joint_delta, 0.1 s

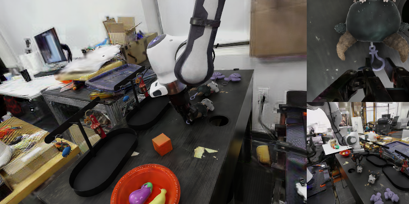R joints 7 32 -5 -127 -20 152 -47, 510 -4 18, -8 -21 -97, -92 39 0, 28. Camera 243 539 449, 54 -70 -46, -84 -50 -22

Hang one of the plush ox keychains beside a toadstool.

R471491531504558509492472
